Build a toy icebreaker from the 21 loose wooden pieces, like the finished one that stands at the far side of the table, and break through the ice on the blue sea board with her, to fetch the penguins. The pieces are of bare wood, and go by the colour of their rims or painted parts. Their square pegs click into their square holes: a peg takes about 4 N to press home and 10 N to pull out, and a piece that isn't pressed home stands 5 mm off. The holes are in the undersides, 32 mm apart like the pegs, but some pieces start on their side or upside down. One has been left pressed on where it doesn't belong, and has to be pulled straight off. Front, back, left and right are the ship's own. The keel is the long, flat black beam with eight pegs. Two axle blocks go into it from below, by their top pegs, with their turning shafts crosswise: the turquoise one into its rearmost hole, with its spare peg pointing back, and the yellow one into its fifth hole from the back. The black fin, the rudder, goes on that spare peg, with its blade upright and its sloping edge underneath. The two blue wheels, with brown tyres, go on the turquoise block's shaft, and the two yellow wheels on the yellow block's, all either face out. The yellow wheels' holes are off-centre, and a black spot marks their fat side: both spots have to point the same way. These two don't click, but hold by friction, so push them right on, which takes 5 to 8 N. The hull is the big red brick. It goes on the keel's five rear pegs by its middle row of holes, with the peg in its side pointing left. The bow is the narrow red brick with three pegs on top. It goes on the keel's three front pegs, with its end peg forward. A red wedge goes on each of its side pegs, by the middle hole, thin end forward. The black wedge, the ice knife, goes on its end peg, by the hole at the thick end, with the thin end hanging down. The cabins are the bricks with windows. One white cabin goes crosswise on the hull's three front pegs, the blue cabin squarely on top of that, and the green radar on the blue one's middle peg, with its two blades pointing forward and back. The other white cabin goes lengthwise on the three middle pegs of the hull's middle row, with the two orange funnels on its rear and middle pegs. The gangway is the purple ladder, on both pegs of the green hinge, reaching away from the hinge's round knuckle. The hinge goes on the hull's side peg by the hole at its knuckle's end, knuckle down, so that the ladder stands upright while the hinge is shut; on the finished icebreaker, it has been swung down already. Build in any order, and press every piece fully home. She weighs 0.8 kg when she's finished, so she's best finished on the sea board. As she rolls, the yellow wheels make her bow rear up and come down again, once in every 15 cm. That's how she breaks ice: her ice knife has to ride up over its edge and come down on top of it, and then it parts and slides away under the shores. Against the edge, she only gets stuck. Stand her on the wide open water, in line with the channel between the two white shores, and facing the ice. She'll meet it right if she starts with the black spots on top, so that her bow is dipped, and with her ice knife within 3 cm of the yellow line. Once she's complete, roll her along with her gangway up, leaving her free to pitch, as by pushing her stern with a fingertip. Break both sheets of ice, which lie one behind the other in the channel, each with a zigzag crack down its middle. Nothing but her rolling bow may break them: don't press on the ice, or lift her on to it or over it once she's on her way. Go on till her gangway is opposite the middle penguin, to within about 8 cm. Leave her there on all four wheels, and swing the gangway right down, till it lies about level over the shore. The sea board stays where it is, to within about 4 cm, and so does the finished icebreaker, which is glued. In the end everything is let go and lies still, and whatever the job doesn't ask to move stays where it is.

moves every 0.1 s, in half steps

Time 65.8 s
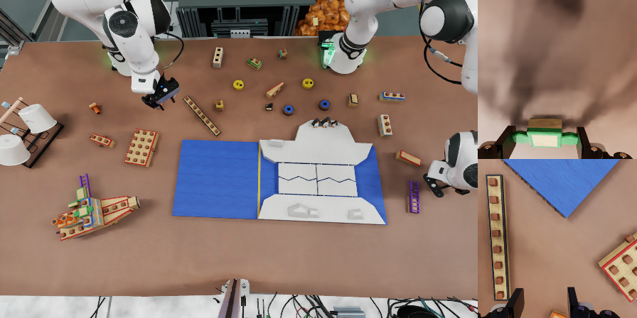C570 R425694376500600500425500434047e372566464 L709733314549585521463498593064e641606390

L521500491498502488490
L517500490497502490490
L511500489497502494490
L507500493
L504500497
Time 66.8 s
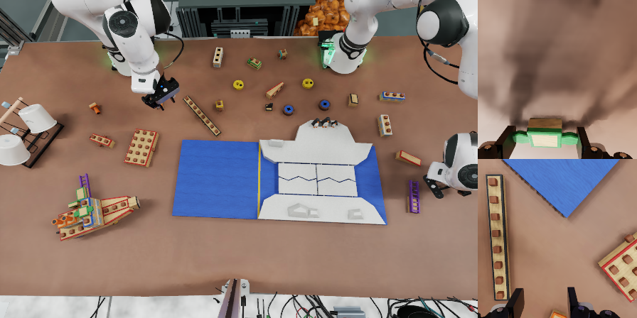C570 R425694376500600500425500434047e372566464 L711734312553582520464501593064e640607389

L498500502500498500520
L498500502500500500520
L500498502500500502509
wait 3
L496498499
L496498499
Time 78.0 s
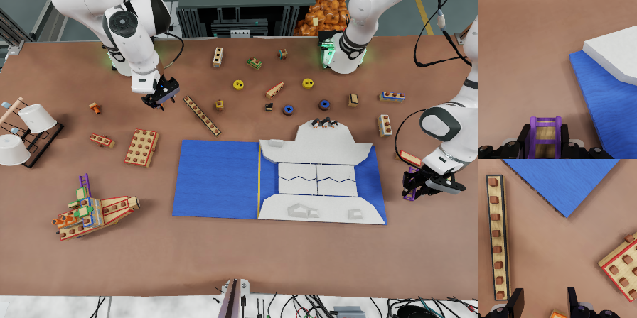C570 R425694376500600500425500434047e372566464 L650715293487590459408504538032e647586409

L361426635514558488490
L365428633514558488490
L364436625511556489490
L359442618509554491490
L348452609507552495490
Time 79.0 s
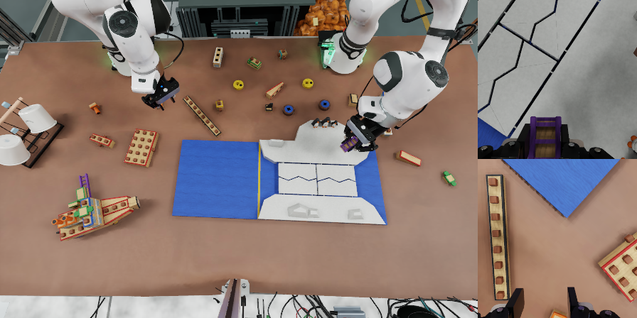C570 R425693376500600500425500434047e372566464 L592701336477597488453500588032e619567437

L325472574501546504490
L323472573501548506490
L322472577499548508490
L324474581499548510490
L337478599500548512490
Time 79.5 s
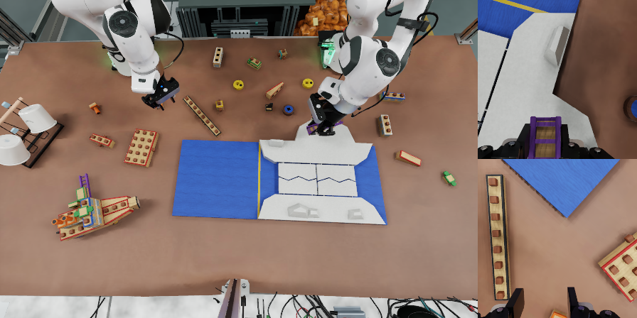C570 R425693376500600500425500434047e372566464 L561700353474597499480495598032e611566445

L349482617500548512490
L375488633500546514490
L396492642498544514490
L424494631496538512490
L444494616495534509490
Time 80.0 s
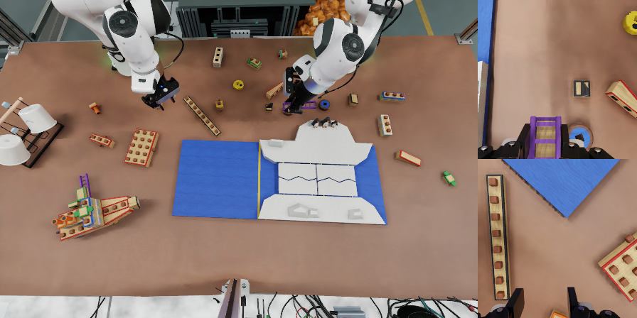C570 R425693376500600500425500434047e372566464 L542701380469594511507491599032e606566455

L454490585493526509490
L457488563495522509490
L448488554494520511490
L436490554496520512490
L431494576498522514490
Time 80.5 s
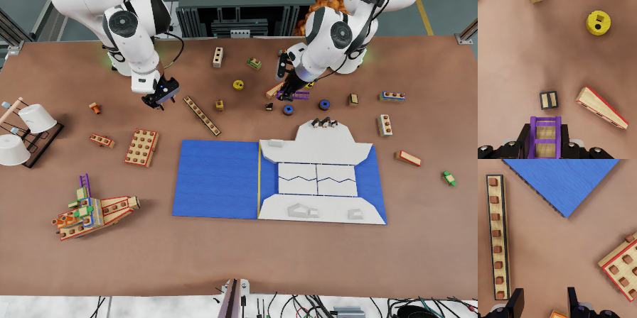C570 R425693376500600500425500434047e372566464 L538703393470594514519492598032e605566463

L431496596498524514490
L435498610498524514490
L443498613496524514490
L443496611494524513490
L439496607494524515490
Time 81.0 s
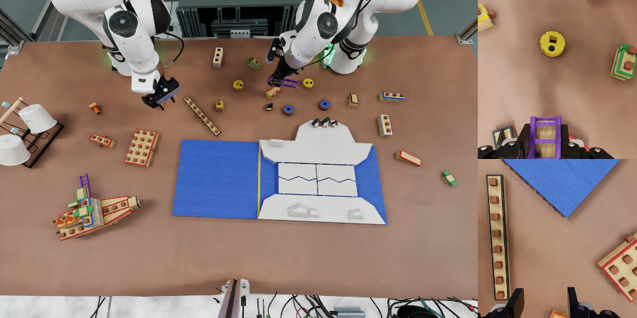C570 R425693376500600500425500434047e372566464 L529705415467592522534490594032e606567470

L440496601494524515490
L443496593494522515490
L457498597494520515490
L466500606494520515490
L481502629492524517490
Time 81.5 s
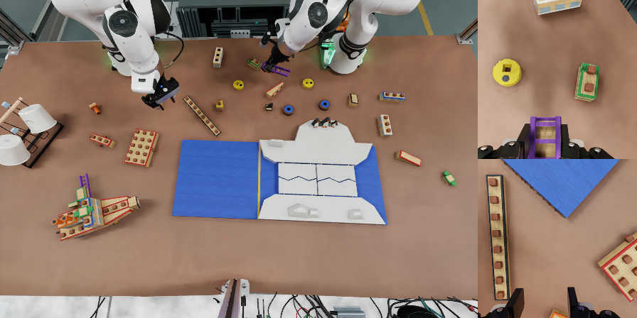C570 R425693376500600500425500434047e372566464 L523707436465589528546491588032e610567476

L493504646492528517490
L502502639490526517490
L508500622490524517490
L505496587490518515490
L500494561492514515490
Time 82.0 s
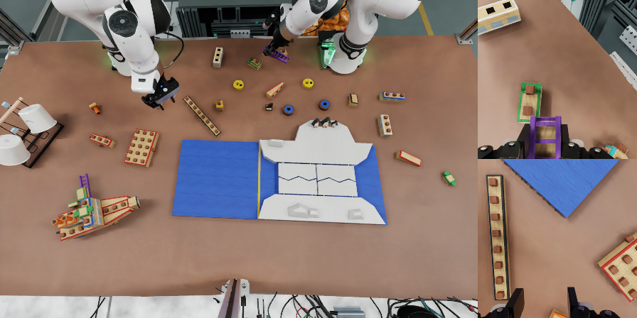C570 R425693376500600500425500434047e372566464 L526710458464588532558494581032e617569486

L492490533494508511490
L485488518495506509490
L480488512497504510490
L478488511499504510490
L478488513499502508490
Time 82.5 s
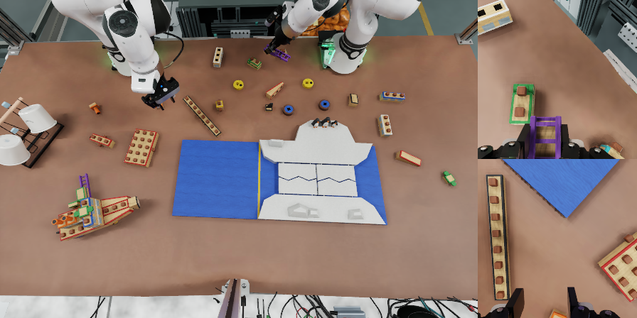C570 R425693376500600500425500434047e372566464 L528710461463588531561497580032e620570489

L478488513499502508490
L480488512499502506490
L481490510497502506490
L485492506
L490494503
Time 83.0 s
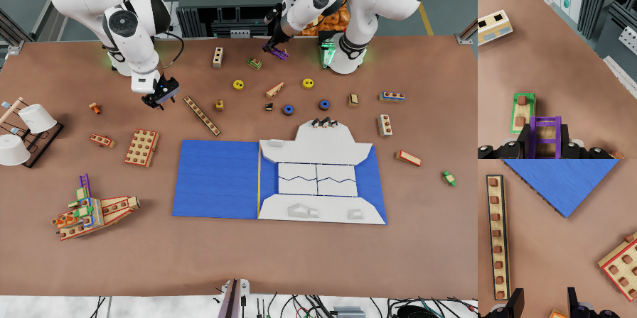C570 R425693376500600500425500434047e372566464 L526709463461587531562500579032e621570490

L496498497
L499500496
hold
hold
hold
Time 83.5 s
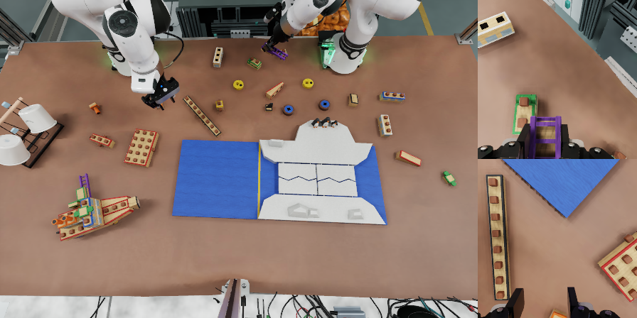C570 R425693376500600500425500434047e372566464 L525709462460587530562501579032e621571490

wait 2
L490504487
L481506473
L462510449
L447516428504498499490
L447520426506500497490
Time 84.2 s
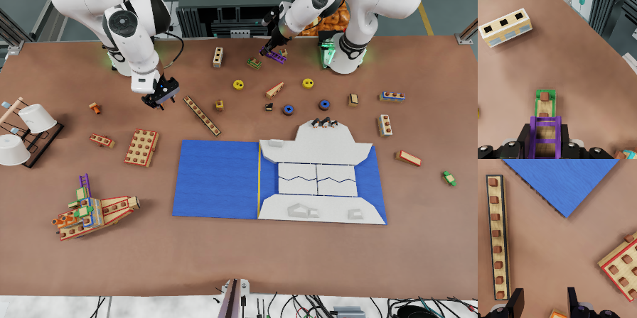C570 R425693376500600500424500434047e372566464 L522708454459587526559504580032e617570486

L452522435510500497490
L451524431512502498490
L448526420510502499490
L441526411510502499490
L435526409510500501490
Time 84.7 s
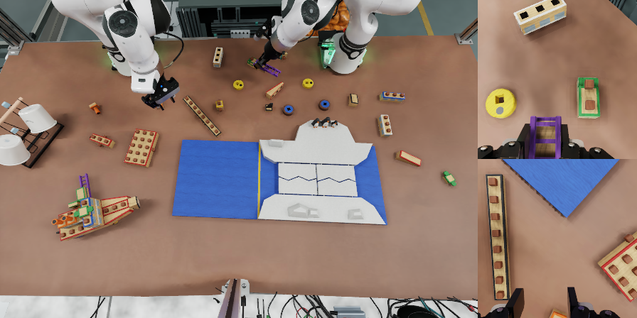C570 R425693376500600500424500434047e372566464 L515710439460588525559504581032e606566467

L446524424512498502490
L458524440514496502490
L468524449512496502490
L474522450510498501490
L461522426508496501490
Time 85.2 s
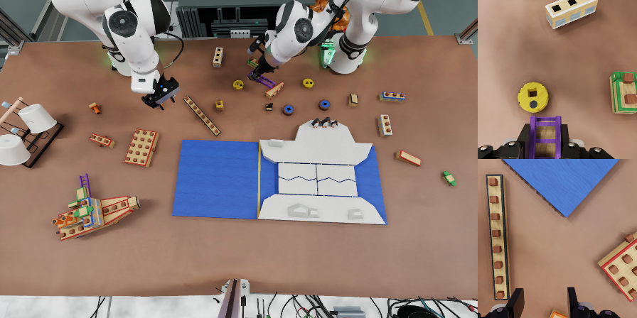C570 R425693376500600500424500434047e372566464 L509713425459587526558502581032e602569442

L447524400506496501490
L427530367508494501490
L413540349508492501490
L408550343510492501490
L406556342512494502490
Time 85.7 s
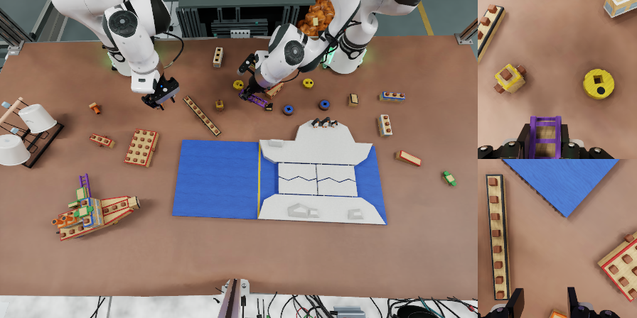C570 R425693376500600500424500434047e372566464 L499713402458588523555504583032e599574426

L415560362512496500490
L425562379510496499490
L447570416508498497490
L464576449508500497490
L483580478509502495490
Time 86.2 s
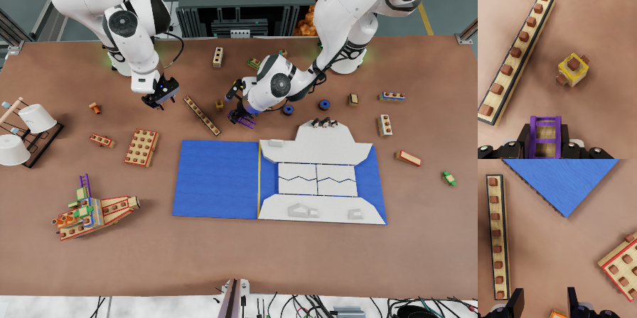C570 R425693376500600500424500434047e372566464 L487720380455586524552504585032e592587410

L493580493507502495490
L501570496505502495490
L503562496
L503548494
L503540494
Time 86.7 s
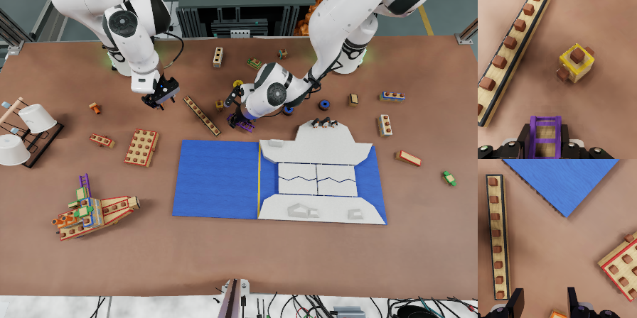C570 R425693376500600500424500434047e372566464 L486727379456586526552501585032e589593406

L503534492
L503532492
L503532492
L505532495
L503528496
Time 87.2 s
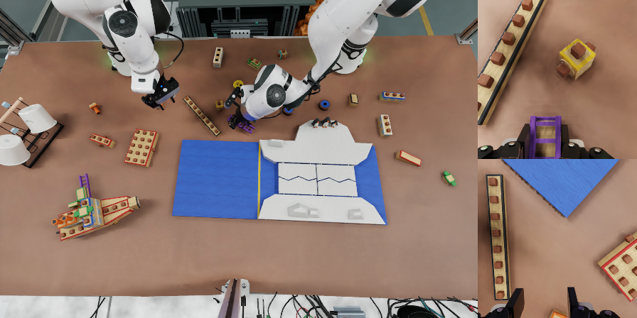C570 R425693376500600500424500434047e372566464 L486729379457586526553501585032e589594405

L501520496
L498510498
L498504500
L500504500
L500504500
L500504500
L500504500
L500504500
L500504500
L500504500
L500504500
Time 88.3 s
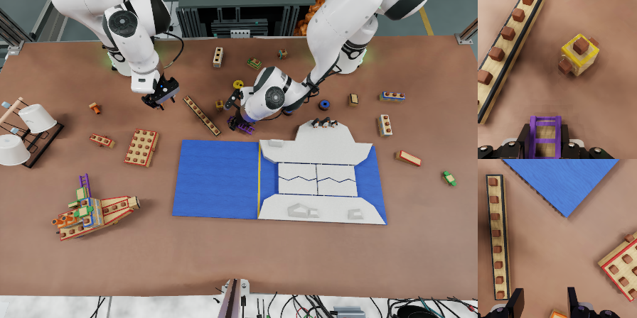C570 R425693376500600500424500434047e372566464 L486731378458587526553500585032e588595404

L500504500
L500502502
L500500502
L500500502500500500514
L500500502500500500512
L500500502500500500512
L500498500500500500506
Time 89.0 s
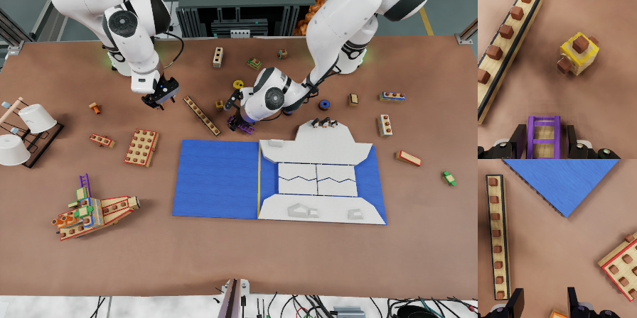C570 R425693376500600500424500434047e372566464 L486732379458587527553499585044e588596404

L500492498
L500488498
L502488500
L504490503
L504490503
L504490503
L506490503
L506492503
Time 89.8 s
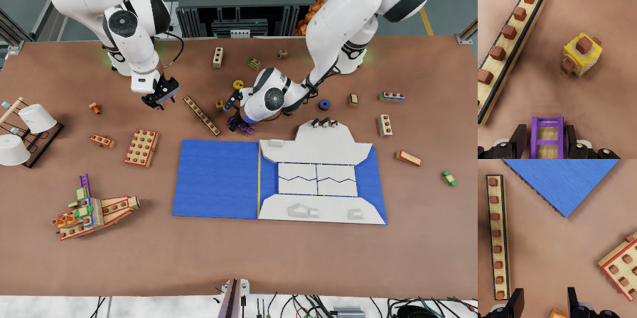C570 R425693376500600500424500434047e372566464 L485732378457587526553500585044e588596403

L505492505
L512482502
L520470499
L531450494
L544436490
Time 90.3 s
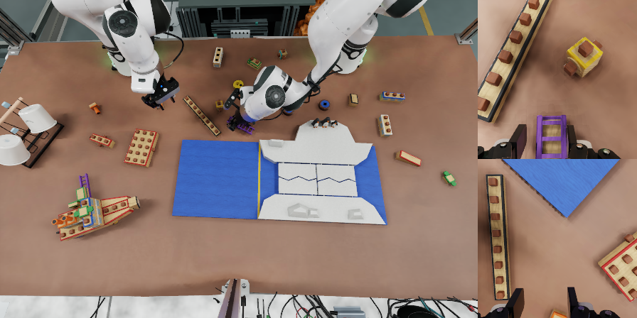C570 R425693376500600500424500434047e372566464 L485729377457587525553501585044e589594405

L543436492509488495514
L541442495515476492514
L530458504524456487513
L519468511532442484500
L515476510537432481500
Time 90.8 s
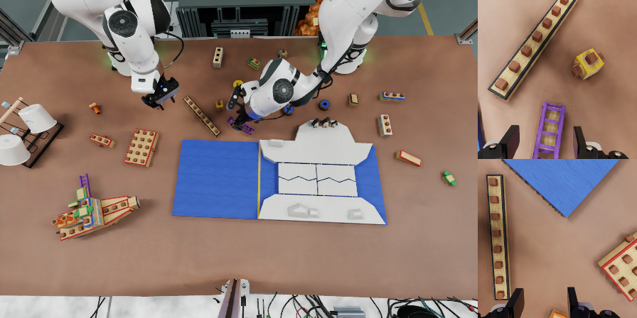C570 R425693376500600500425500434047e372566464 L490718374458587525537492593058e593587410

L513480508541426479500
L511478506541422477500
L509476505541420477500
L508474503541420477500
L506472503541420477500
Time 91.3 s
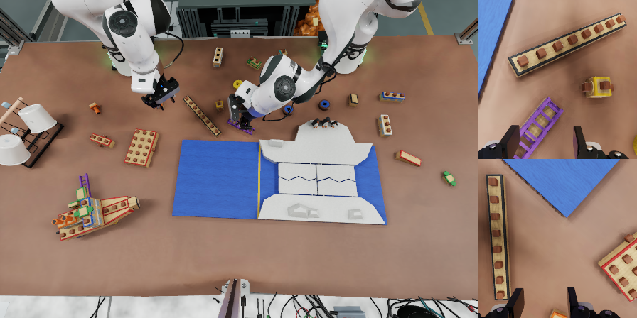C570 R425693376500600500425500434047e372566464 L492714374459588525481465592058e592584415

L506474503543420478500
L504474501543418479500
L502480500543418479500
L502484500541420479500
L502490500543420479500
